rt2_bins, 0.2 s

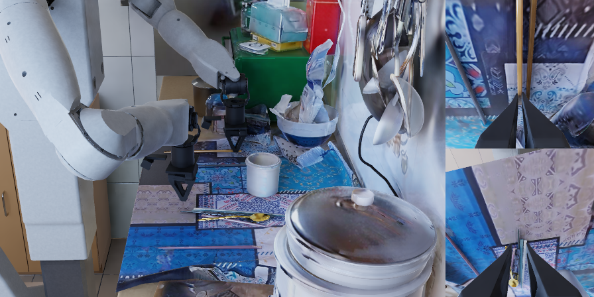R 346 -111 54, 0 0 -100, 19 98 0, 24. L 496 243 19, 1 0 -100, 1 100 0, 7. Camera 399 -1477 809, 3 91 -42, 100 -3 0

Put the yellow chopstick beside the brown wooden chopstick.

0 128 128 128 128 128 128 185 129 128 128 128 128 129 255
